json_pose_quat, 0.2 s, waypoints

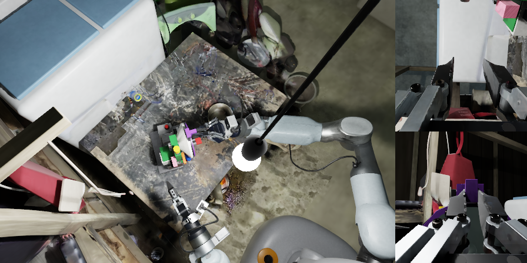R 636 -205 314, 55 65 53, 76 -65 2, 12. L 622 -20 242, 90 -44 -1, -1 -1 -100, 31. Camera 483 17 1099, 17 -28 -94, -85 -53 0
{"right": {"position": [0.636, -0.205, 0.314], "rotation": [0.361, -0.438, -0.211, -0.796], "gripper": 0.012}, "left": {"position": [0.622, -0.020, 0.242], "rotation": [0.369, -0.381, 0.598, -0.600], "gripper": 0.031}}

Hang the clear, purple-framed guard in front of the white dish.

{"right": {"position": [0.637, -0.206, 0.308], "rotation": [0.361, -0.439, -0.208, -0.796], "gripper": 0.000}, "left": {"position": [0.622, -0.019, 0.242], "rotation": [0.375, -0.376, 0.599, -0.599]}}
